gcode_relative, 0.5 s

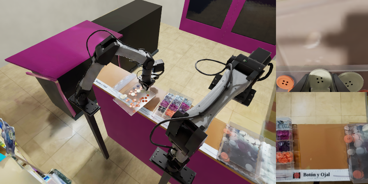R 277 -357 323, 49 0 -87, 0 -100 0, 98. L 330 75 18, 0 2 -100, -15 -99 -2, 22. Camera -280 -312 827, 52 38 -76, 60 -80 0

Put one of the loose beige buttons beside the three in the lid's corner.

T2 G91 G1 X-39.2 Y17.3 Z30.0 A-1.2 B-1.7 C-4.8 S17.6
